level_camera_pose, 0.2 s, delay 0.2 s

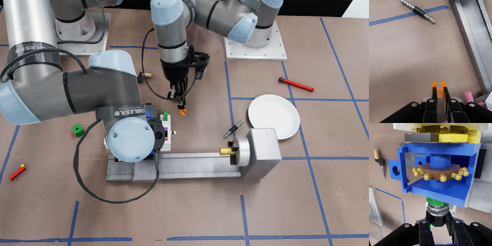R -152 656 331, -28 84 46, 4 49 -87, 27. L 29 685 455, 16 95 -26, -30 -20 -93, 12. Camera 792, 5 87 49, 100 -5 0
R462664333472584546504549413027 L507671364516595474470480407012

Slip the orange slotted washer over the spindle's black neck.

R463664333472584546504549413000 L508665357488596473479471407000
